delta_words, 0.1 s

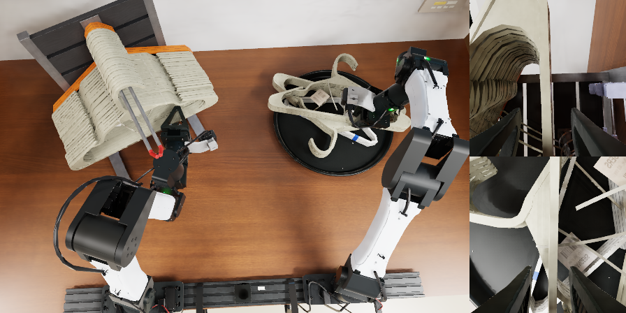R 334 809 428, -35 93 6, 19 1 98, 34. L -153 745 408, -2 2 100, -2 100 -2, 46. Camera 900, -1 93 36, 100 1 0

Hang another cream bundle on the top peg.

R left 3 down 5 away 2 tipaway 0 close 1 L right 0 tipaway 0 open 1
